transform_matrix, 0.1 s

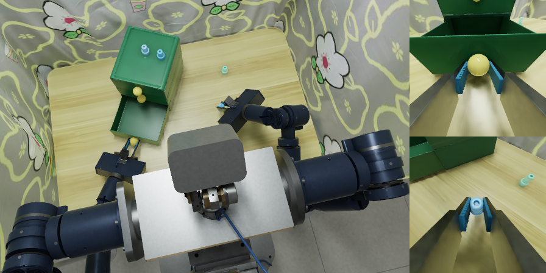R 356 -129 102, 51 40 -77, 61 -79 -1, 18. L 306 226 40, 81 -40 -43, -45 -89 -1, 31. Camera -36 22 1227, 25 -5 -97, -21 -98 0
right matrix: 0.607 0.613 0.505 0.356 0.467 -0.790 0.398 -0.129 0.643 -0.006 -0.766 0.102; gripper: 0.018
left matrix: 0.375 -0.451 0.810 0.306 -0.204 -0.893 -0.402 0.226 0.904 -0.015 -0.426 0.040; gripper: 0.031

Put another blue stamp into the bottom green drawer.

right matrix: 0.601 0.624 0.499 0.360 0.466 -0.781 0.415 -0.114 0.649 -0.017 -0.761 0.104; gripper: 0.000
left matrix: 0.374 -0.451 0.810 0.306 -0.205 -0.892 -0.402 0.226 0.904 -0.015 -0.426 0.040; gripper: 0.000
